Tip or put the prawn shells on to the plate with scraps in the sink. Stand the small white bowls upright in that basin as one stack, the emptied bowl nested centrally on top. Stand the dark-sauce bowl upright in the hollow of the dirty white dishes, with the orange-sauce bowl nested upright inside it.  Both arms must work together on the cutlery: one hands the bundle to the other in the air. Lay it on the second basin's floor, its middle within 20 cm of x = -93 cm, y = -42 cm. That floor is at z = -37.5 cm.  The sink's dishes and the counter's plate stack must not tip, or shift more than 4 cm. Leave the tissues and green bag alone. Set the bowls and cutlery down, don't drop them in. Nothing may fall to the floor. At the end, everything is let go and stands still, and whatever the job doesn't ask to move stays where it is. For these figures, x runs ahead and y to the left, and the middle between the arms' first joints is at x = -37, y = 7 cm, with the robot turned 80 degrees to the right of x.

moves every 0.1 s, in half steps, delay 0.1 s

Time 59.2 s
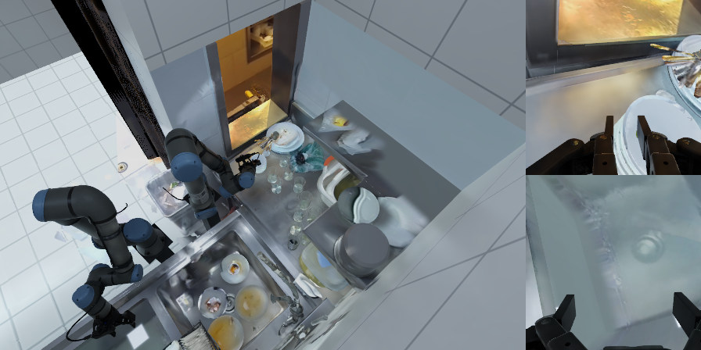C559 R347870262527589463408512462088 L485855485504566575592468523024

L503514498467510497500
L502512499468510499500
L502512499468510499500
L504510500467510497500
L504510500467510497500
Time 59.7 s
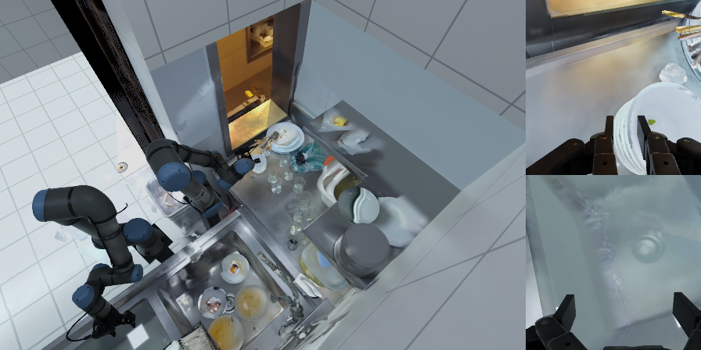C559 R347870262527589463408512462088 L485858484511583555594473523024

L503506501479506497500
L501500502492502498500
L500498500500500500476
L500498500500500500476
L503498501500500500477
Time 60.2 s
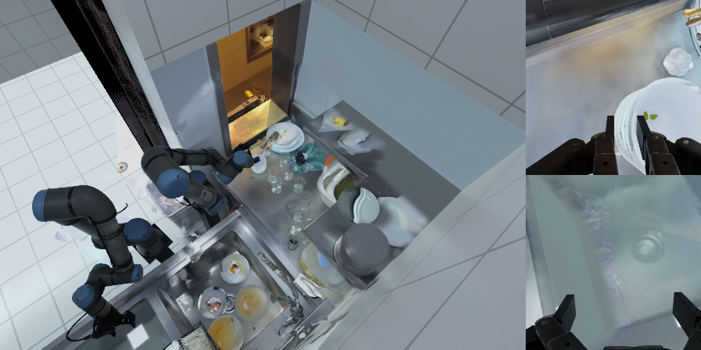C559 R347870262527589463408512462088 L486859484512588547594475523011

L501498502500500500488
L501498502500500500488
L500500500500500500488
hold
hold
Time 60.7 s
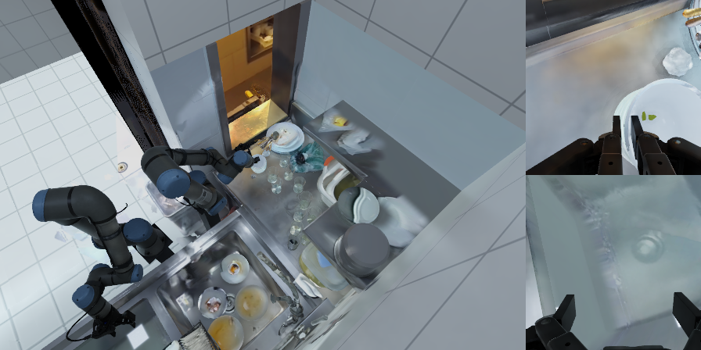C559 R347870262527589463408512462088 L486859484513588547594474523011

hold
hold
L500488500
L500476500
L501466502
L501466502
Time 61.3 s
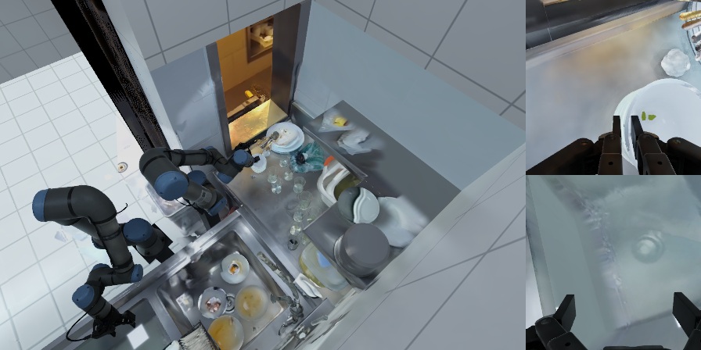C559 R347870262527589463408512462088 L486856484512588546594475523011

L501466502
L501466502
L501466502
L501466502
L500464500
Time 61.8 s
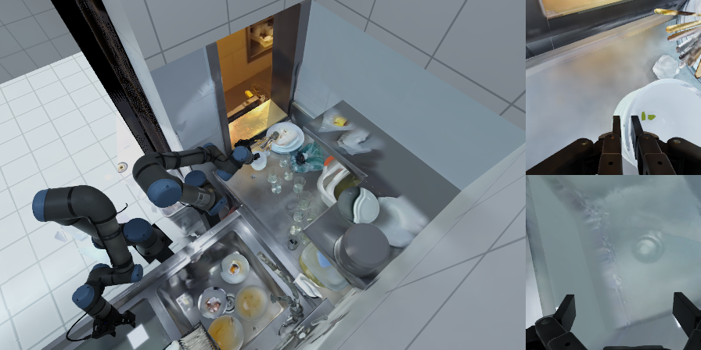C559 R347870262527589463408512462088 L486849484512588546594475523011

L500466500
L501466502
L501466502
L501476502
L500488500
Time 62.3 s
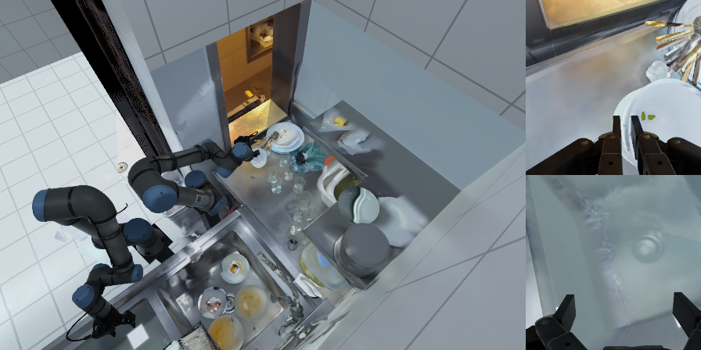C559 R347870262527589463408512462088 L486842484513588546594474523011

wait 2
L499500498500498500490
L495502489500492500490
L489506476499486503490
L484508463500480504490
L478510457502478506490
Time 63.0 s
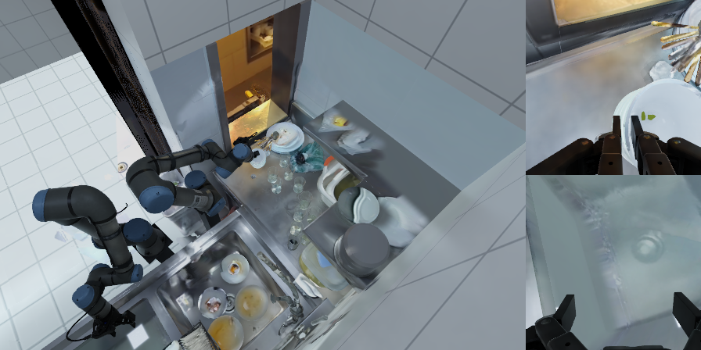C559 R347870262527589463408512462088 L484843480508588547592476530011

L474508455506474506490
L471504457509474506490
L473498460512474504490
L474494467514478503490
L477492472514482500490
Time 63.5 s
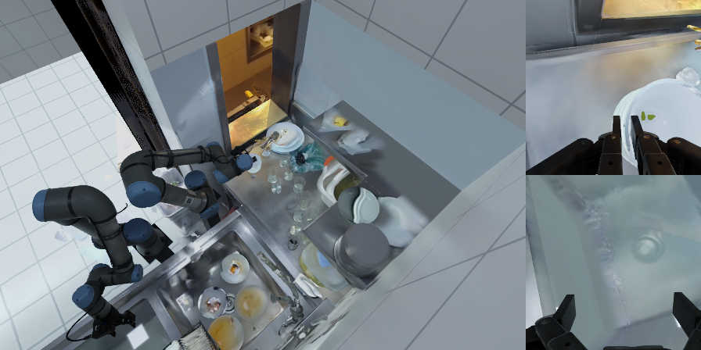C559 R347870262527589463408512462088 L478843471495585553586477546011

L483492480512488500490
L490494488509492499490
L497496495
hold
hold
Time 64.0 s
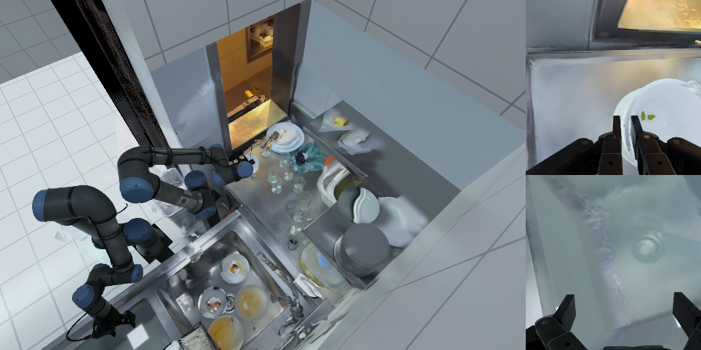C559 R347870262527589463408512462088 L476842468491581558583474549011

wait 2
L502500496
L511502484499502498490
L524502463498504497490
L535504440497506495490
L540504418496506493490
L544506397496508493490
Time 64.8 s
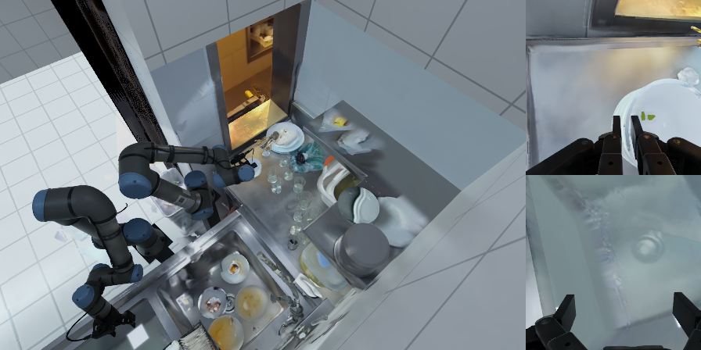C559 R347870262527589463408512462088 L481843459495582557584472547011

L542508379496508493490
L536510362497510492490
L524512347497508492490
L510514335497510492490
L492516330499510491490
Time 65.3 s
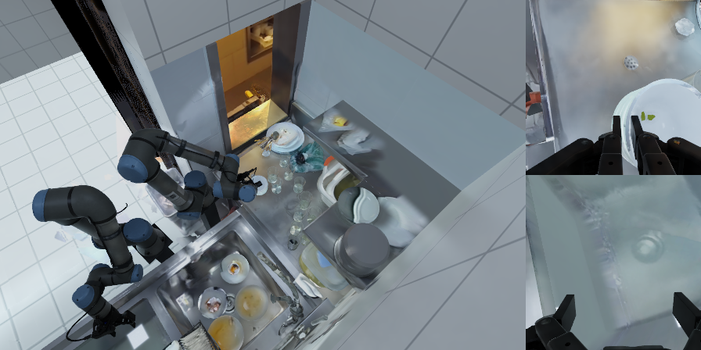C559 R347870262527589463408512462088 L488845427504583555585468542011

L474516327501510490490
L458516333502508492490
L442518340502508492490
L428518352504510491490
L421518368504510491490
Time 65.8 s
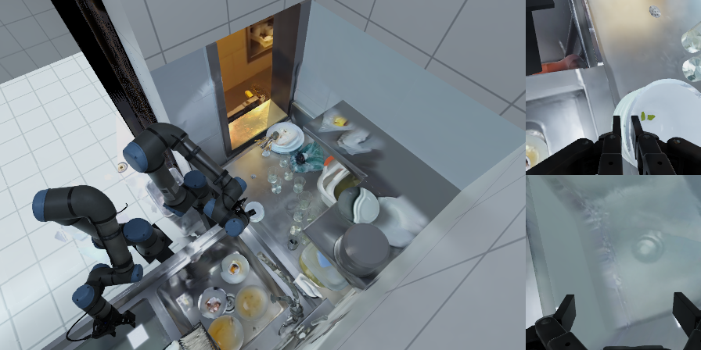C559 R347870262527589463408512462088 L478848390514582555585461536011

L418516386504508491490
L422516407504506491490
L430512426504504491490
L446510449503504493490
L465506470
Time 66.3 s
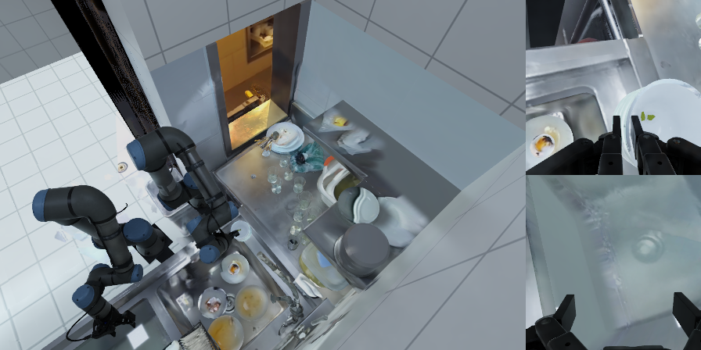C559 R347870262527589463408512462088 L462851370523579557584454530011

L485504488
L496500498
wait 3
L497510492498498501490
L490538469494494502490
L477578437490486504490
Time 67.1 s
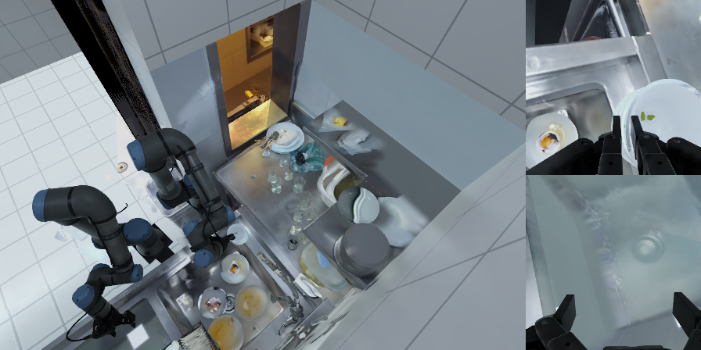C559 R347870262527589463408512462088 L460854367522580556584455531011

L459622410488480507490
L443656394488474510490
L427686388486470511490
L410704391487466513490
L396714403488464515490
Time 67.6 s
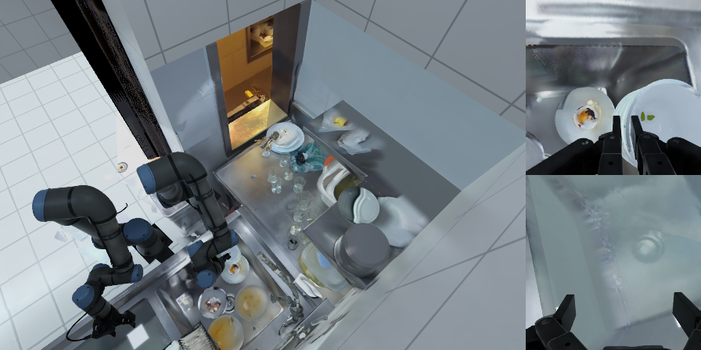C559 R347870262527589463408512462088 L447889344505586550578465552011

L387710422492464514490
L387698444495466515490
L397672464499472513490
L416632480499478510490
L446584489500486504490
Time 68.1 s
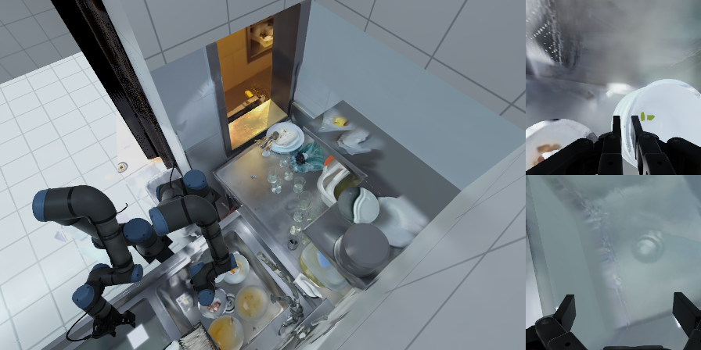C559 R347870262527589463408512462088 L423930331485588545566475571011

L475538497499492503490
L493510500
hold
hold
hold
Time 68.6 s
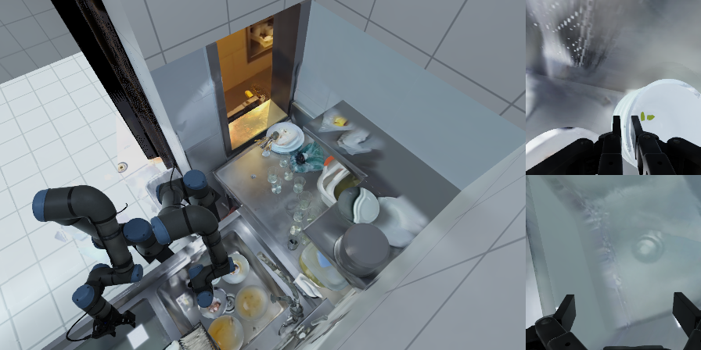C559 R347870262527589463408512462088 L420935330482588544564476573011

L499512503503500501490
L498522504
L498532504504500500490
L498534504503500498490
L498534501
L498534501503500498490
L498532501
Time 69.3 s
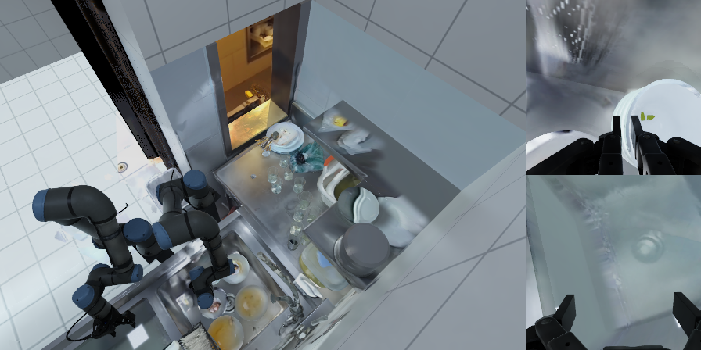C559 R347870262527589463408512462088 L420942331483587547563474573011

L498534501
L498534501
L500532500
L498526501
L498520501
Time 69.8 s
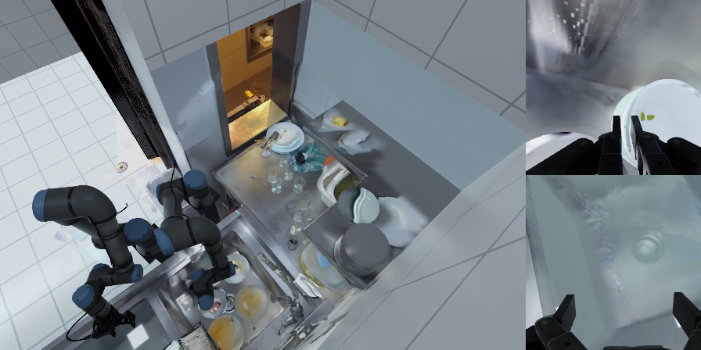C559 R347870262527589463408512462088 L420949331483587547563473572011

L500518500
L500518500
L498512501500500500514
L498506501500500500514
L498502501500500500514
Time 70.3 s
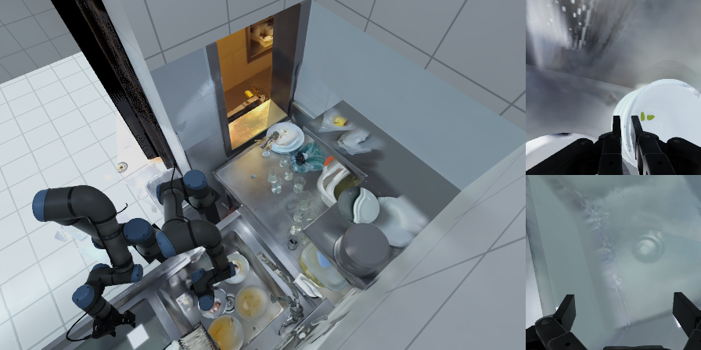C559 R347870262527589463408512462088 L420952331483587547563473573020

L498502501500500500506
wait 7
L499488498
L498476497
L497466495
L497464492
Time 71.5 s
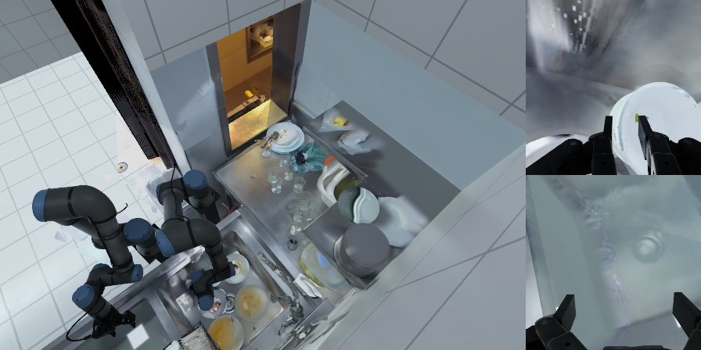C559 R347870262527589463408512462088 L419949331483586547563473572026

L497476495
L498476494
L497474495
L497466492
L496464493
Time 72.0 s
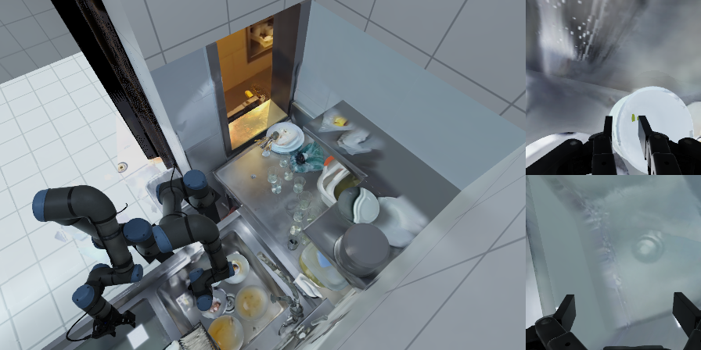C559 R347870262527589463408512462088 L418943330483586547563473572026

L498478497
L499488498
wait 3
L506492498
L523478499498494501500
L549456502499484503500
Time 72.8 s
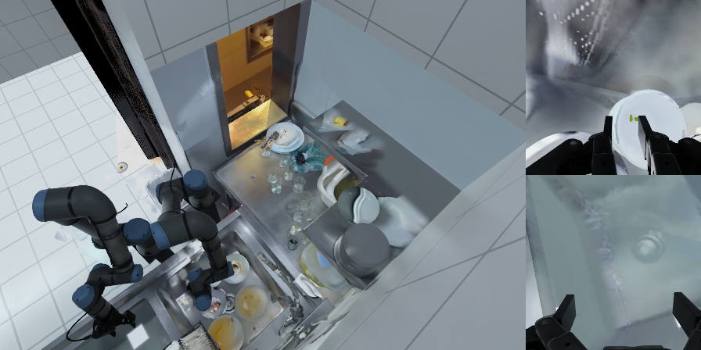C559 R347870262527589463408512462088 L419939329483587547563473573026

L575432510498474504500
L596410517497468507500
L614392530494462506500
L625378544494456506500
L631366561493450507500
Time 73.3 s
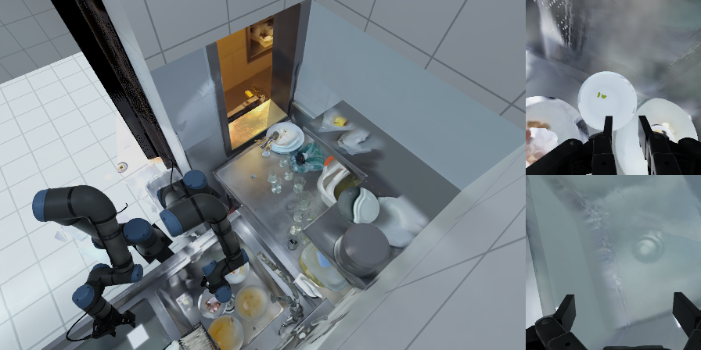C559 R347870262527589463408512462088 L440919334468587538543477587026

L631360580493444507500
L626356598491442508500
L612356614490438506500
L596358626489438505500
L577364633488436503500
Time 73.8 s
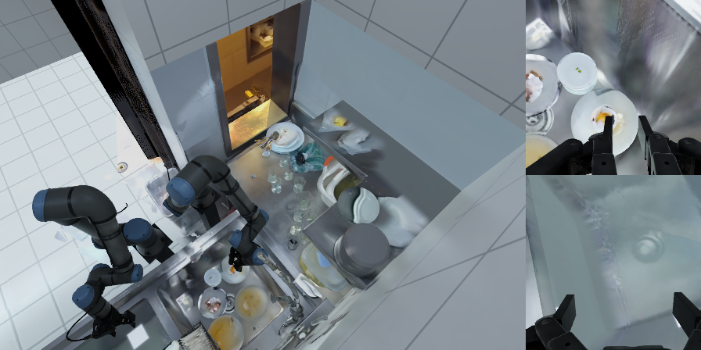C559 R347870262527589463408512462088 L467887356451586513500485599026

L557374635488436503500
L537384630487436501500
L519396620487436501500
L505410608487440499500
L494424596489442498500
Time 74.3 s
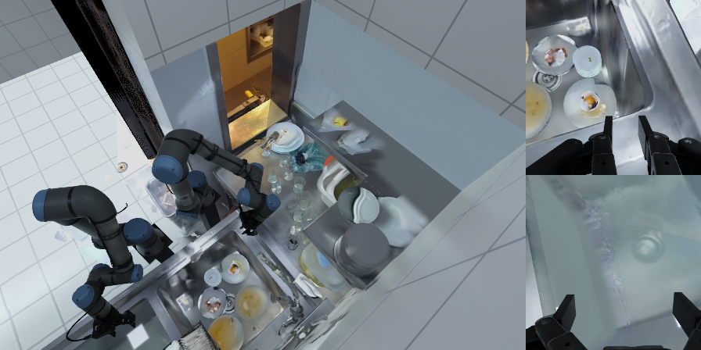C559 R347870262527589463408512462088 L475861385452585479452494588026

L487436581491446496500
L485448566492450498500
L485460552492456498500
L485470540492464498500
L488478529493470497500
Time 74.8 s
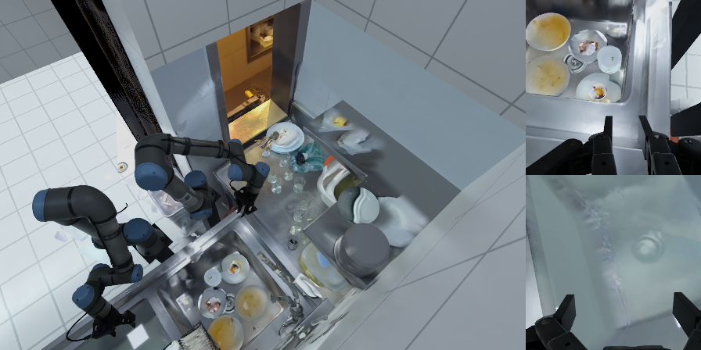C559 R347870262527589463408512462088 L472850399466584458423501564026

L491486520496478498500
L495492510499486498500
L496498505
L498500501
hold
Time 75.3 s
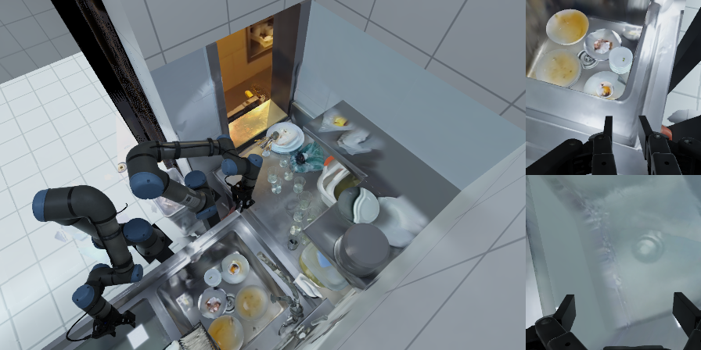C559 R347870262527589463408512462088 L471848402471583453417503556026

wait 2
L509496511
L533488538503502498500
L567478580507504496500
L601470626510506496500
L621468669512508497500
L631470708516510499500
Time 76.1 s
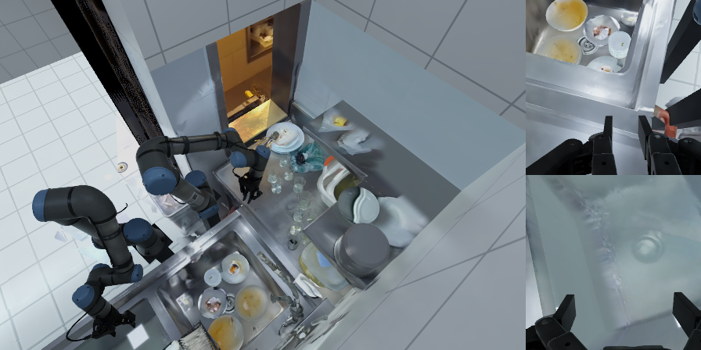C559 R347870262527589463408512462088 L487843422471586458419501558026

L628480743516510499500
L620490772517510501500
L600504789517510504500
L576516793516510506500
L548528782511510507500
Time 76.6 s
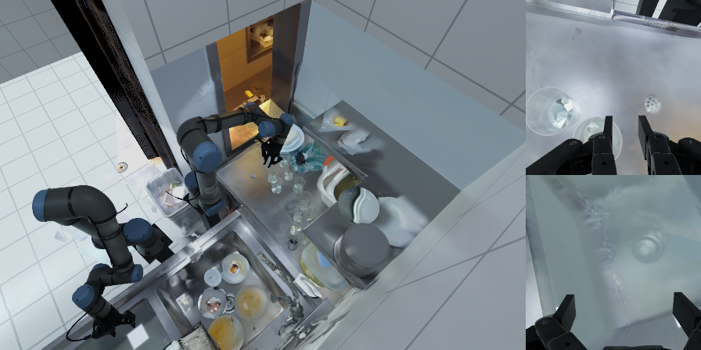C559 R347870262527589463408512462088 L512842482467590472424492564026

L526534758510508508500
L509534719509508506500
L497530667506504506500
L494520606502504503500
L497510547
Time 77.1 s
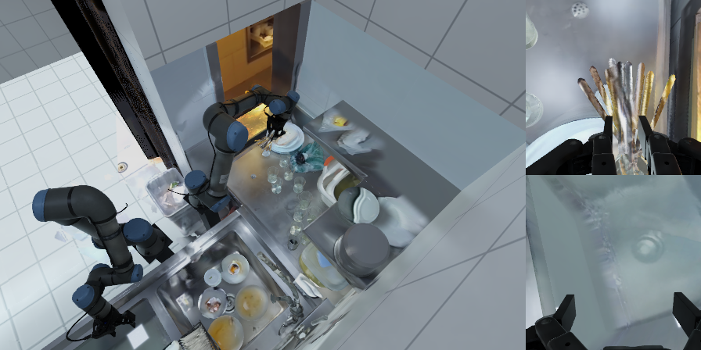C559 R347870262527589463408512462088 L514848527462590479428485567026

L500502512
hold
hold
hold
L500506500500500500518
L499512498499500498518
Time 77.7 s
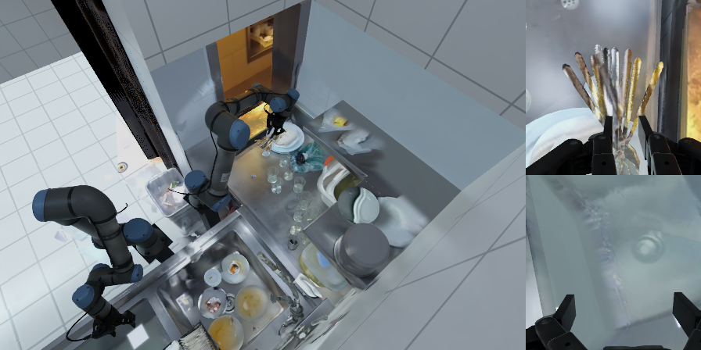C559 R347870262527589463408512462088 L514849529461590479428485568027

L500518496499500498534
L498520494499500498521
L497522495499500498535
L497524495498500497521
L494526494498500497525
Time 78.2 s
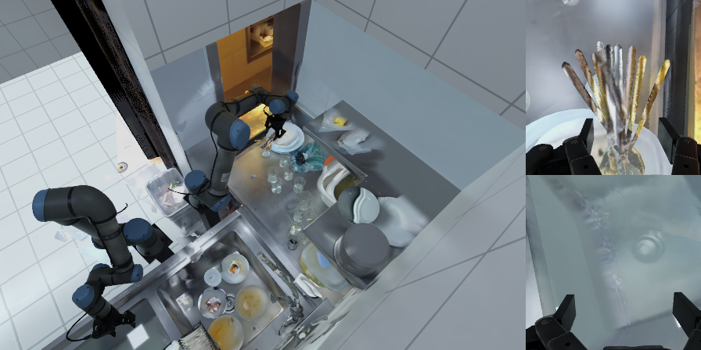C559 R347870262527589463408512462088 L514853528463590479428486568075

L491530494499500498512
L492520495500500500508
L492520495
L490522495
L490522495
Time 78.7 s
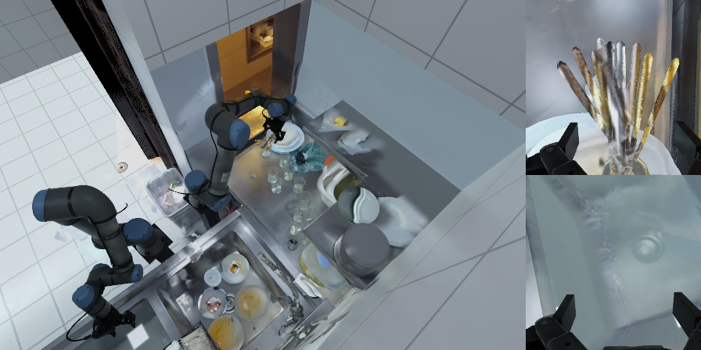C559 R347870262527589463408512462088 L512858527463591478428487568087

L490520495
L492520495
L490520495
L492516495
L493510497
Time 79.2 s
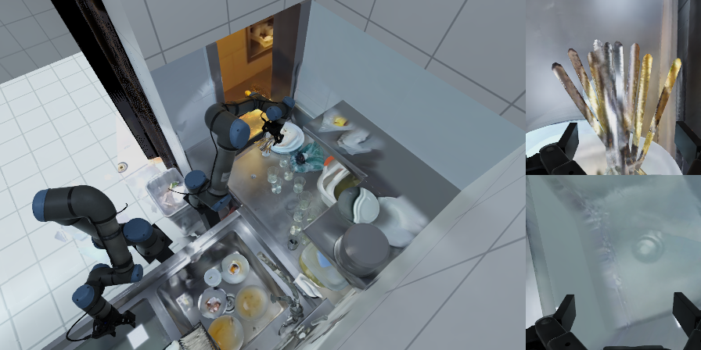C559 R347870262527589463408512462088 L510863525463591478428487568087

L497504499
L497500495498500501488
L495498492498500501488
L494498487500500500477
L494498487500500500488
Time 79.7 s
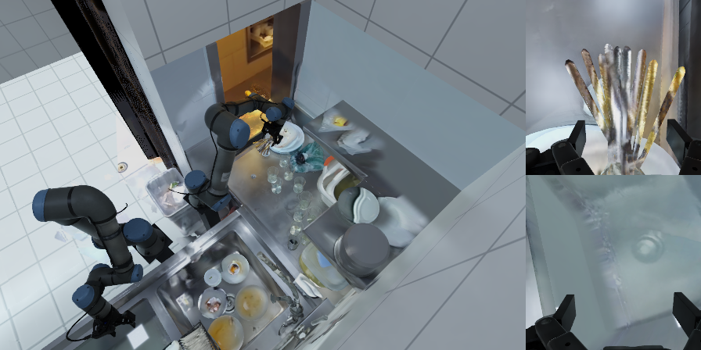C559 R347870262527589463408512462088 L510863525463590478428487568075

L495498484500500500477
L495498484500500500487
L496498486500500500460
L497500495500500500460
L499500498498500501460
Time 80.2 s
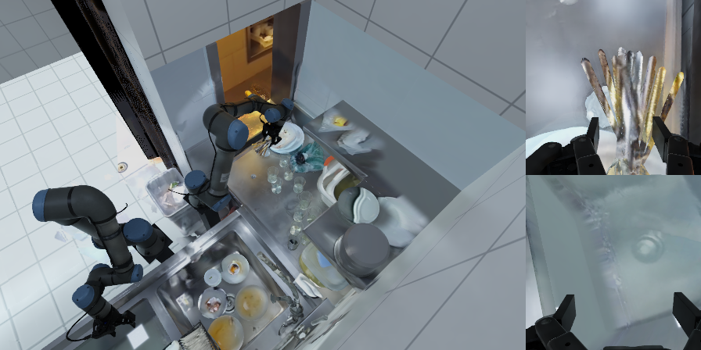C559 R347870262527589463408512462088 L509862522464590478428487568040

L499500498500500500460
L499500498500500500472
L499502498500500500472
L500500500500500500472
hold
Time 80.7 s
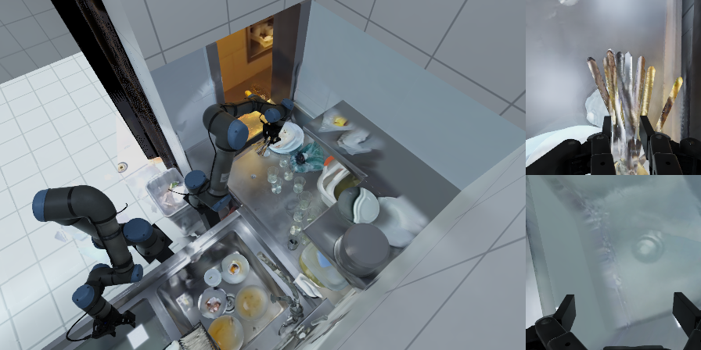C559 R347870262527589463408512462088 L509862522463590478428487568028

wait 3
L500492500
L500484500
L500474500
L500472500
L502470499
L502468499
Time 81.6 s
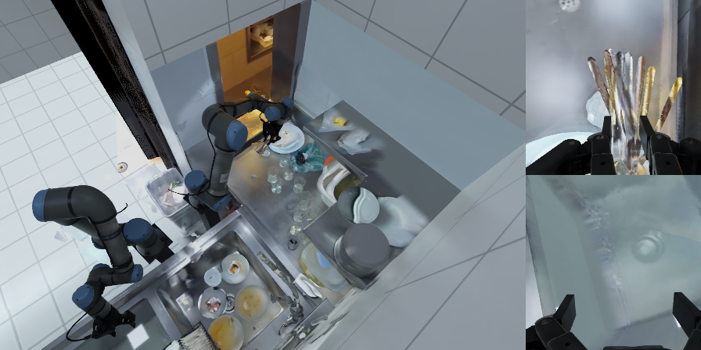C559 R347870262527589463408512462088 L509858522463590478428487568028

L501466497
L501464497500500500473
L501464497500500500480
L502464499500500500489
L500500500
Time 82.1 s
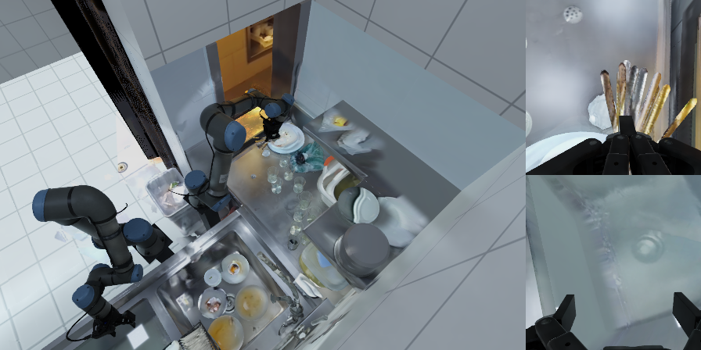C559 R347870262527589463408512462088 L509851521463590477428487568000

L500500500
L500506500
L500492500
hold
hold
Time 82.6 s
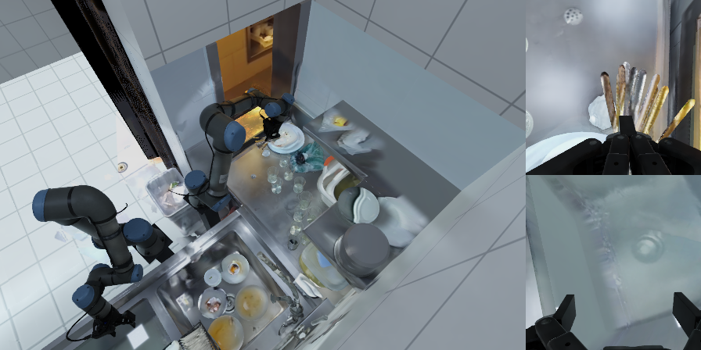C559 R347870262527589463408512462088 L509851521463590478428487568000

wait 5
L503496505499508498517
L508496509497514499517
L508496509497512499516
L507500507497510499521
L505500508499512498518
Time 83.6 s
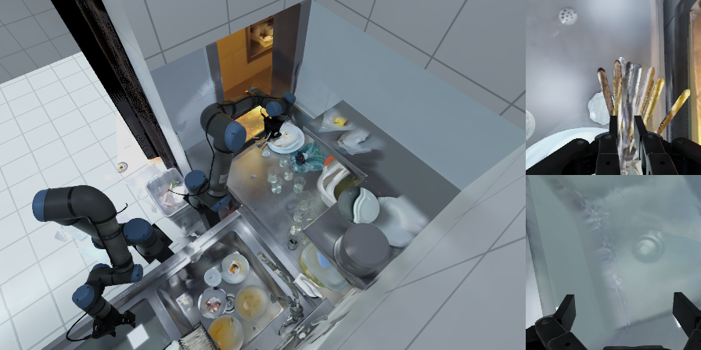C559 R347870262527589463408512462088 L510850523463590479432489572017

L506500510497514499517
L507500507497512499521
L506500506497510499517
L506500506499510498517
L505500508499510498500
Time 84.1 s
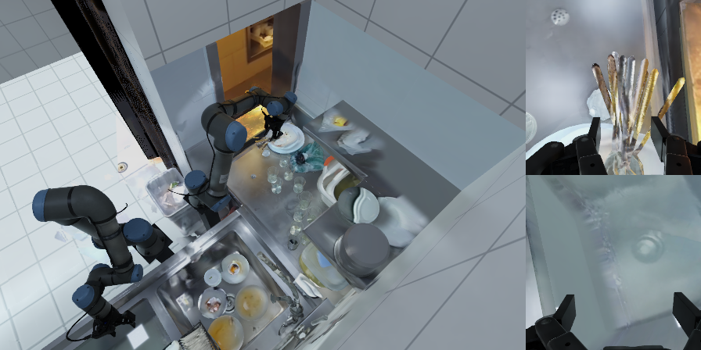C559 R347870262527589463408512462088 L511849524462591482439490579052

L504500507497510499518
L503500505497508499518
L505500504497508499516
L505502504499506498500
L505502504499506498500
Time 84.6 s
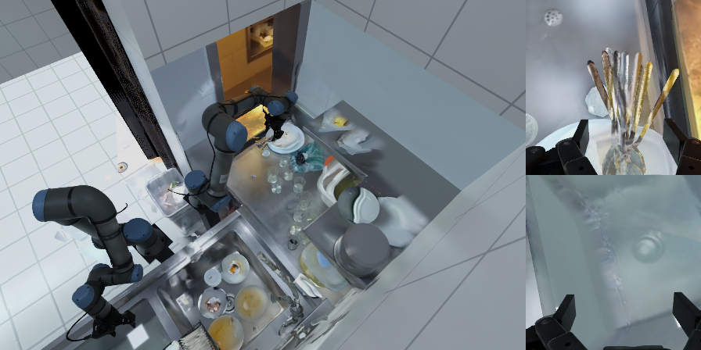C559 R347870262527589463408512462088 L513849526462591483444492582070

L502502503498506501500
hold
L501502502498504501518
L501502502499504498518
L502502503499506498517
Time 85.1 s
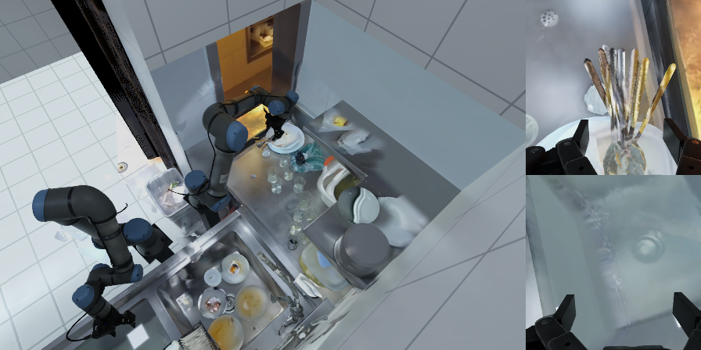C559 R347870262527589463408512462088 L513849527462591484447493584083

L502502503499506498500
L502500503498506501500
L505500504498506501500
L504500502498506501500
hold
